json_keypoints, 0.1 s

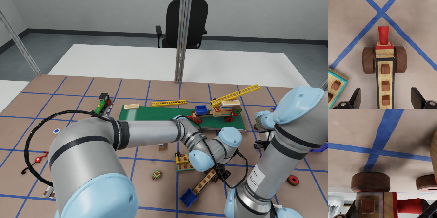R 259 -516 47, -83 -24 -51, 28 -96 0, 79. L 223 -158 94, -4 1 -100, -73 -68 2, 72. Camera -110 57 897, 67 3 -74, 6 -100 1
{"right": {"points": [358.6, -487.0, 108.3, 245.7, -468.1, 47.1, 273.0, -563.0, 47.0]}, "left": {"points": [227.7, -160.0, 213.6, 189.5, -189.6, 94.6, 256.7, -127.3, 92.8]}}

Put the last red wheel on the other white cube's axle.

{"right": {"points": [358.6, -487.1, 100.3, 251.4, -487.5, 39.1, 267.4, -543.6, 39.1]}, "left": {"points": [227.7, -159.9, 213.8, 189.6, -189.6, 94.8, 256.7, -127.4, 93.0]}}
